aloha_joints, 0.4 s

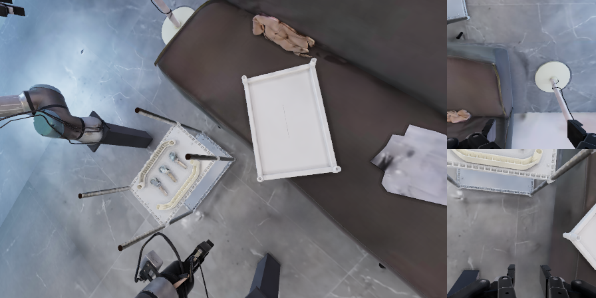R joints 132 -116 126 -107 -97 -232, 176 -272 333, 18 0 -98, 98 8 18, 34. L joints 73 -126 111 -102 -82 -16, 372 637 522, 47 0 -88, -2 100 -1, 87. Camera 515 -282 875, -15 28 -95, 62 -72 -31
[1.273, -2.204, 1.940, -1.782, -1.434, -0.286, 1.00, 2.312, -2.020, 2.192, -1.872, -1.687, -4.049, 0.39]

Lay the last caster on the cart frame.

done
